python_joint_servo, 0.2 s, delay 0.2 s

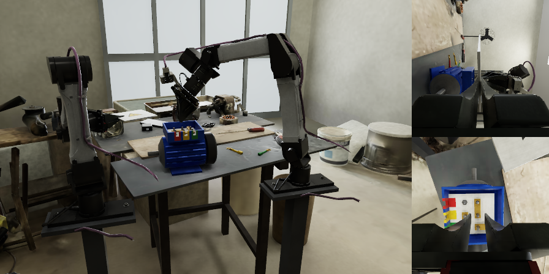R joints 41 101 91 -47 -28 -41, 284 12 192, 5 66 -75, 100 -3 5, 25. L joints 13 98 30 66 64 -90, 352 221 188, 64 -77 -1, 2 1 100, 4. Camera -779 217 484, 91 -26 -32, -27 -96 0
right.servo_j([0.713, 1.766, 1.580, -0.821, -0.487, -0.708])
right.gripper.move(0.025)
left.servo_j([0.228, 1.705, 0.528, 1.151, 1.112, -1.568])
left.gripper.move(0.004)

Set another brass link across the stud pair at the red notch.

right.servo_j([0.721, 1.803, 1.566, -0.784, -0.497, -0.704])
left.gripper.move(0.000)
